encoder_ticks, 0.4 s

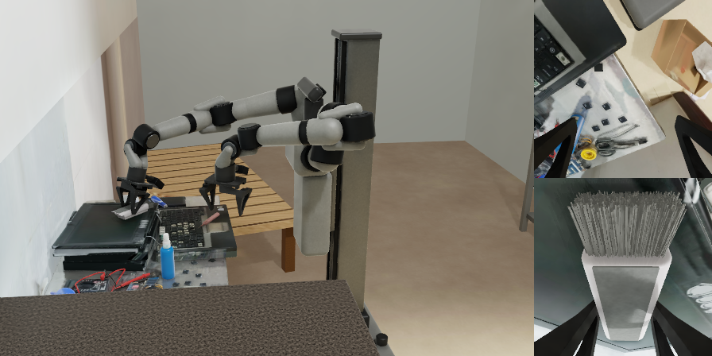R joints -77 7 -60 -54 -119 -65 16, 610 -1 101, 26 22 -94, -68 74 -1, 43. L joints -103 88 -90 -130 5 -1 -79, 326 215 174, 0 -1 -100, -84 54 0, 89. Torso joints 309. Base. Camera 456 1825 855, -14 -93 -34, -99 15 0
1175,2124,1362,1439,692,1307,2231,43,879,3054,1029,566,2099,2038,1144,89,309,0,0,2048

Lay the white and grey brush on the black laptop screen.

1181,2125,1362,1436,698,1307,2227,68,895,3043,1038,613,2099,2044,1149,60,309,0,0,2048
